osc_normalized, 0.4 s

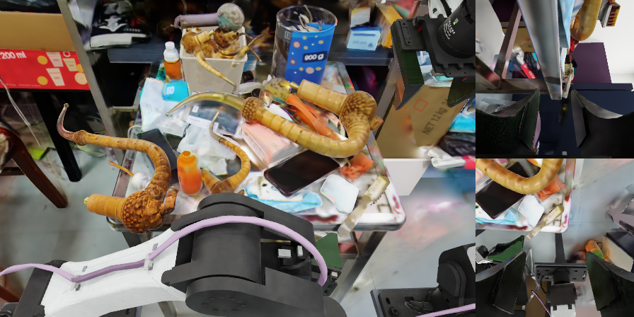R 239 -257 241, 41 0 -91, 3 -100 1, 80. L 131 -134 -9, 97 -25 -4, 2 -8 100, 41. Camera -159 51 550, 67 -4 -74, -4 -100 2

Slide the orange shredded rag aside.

[0.002, 0.001, 0.000, 0.001, -0.005, 0.001, -0.85, -0.084, 0.118, 0.012, -0.004, 0.005, -0.026, 0.02]
